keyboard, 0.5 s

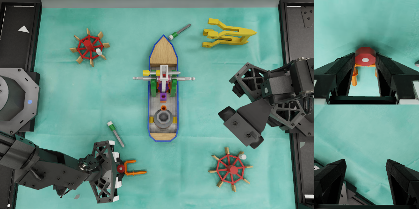R 222 520 102, 2 100 1, -70 1 72, 46. L -115 669 -66, 26 97 -4, -13 7 99, 23. Camera 687, -1 98 19, 100 1 0

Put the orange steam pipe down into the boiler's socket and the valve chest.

R> x1 L> d1 r14 x13
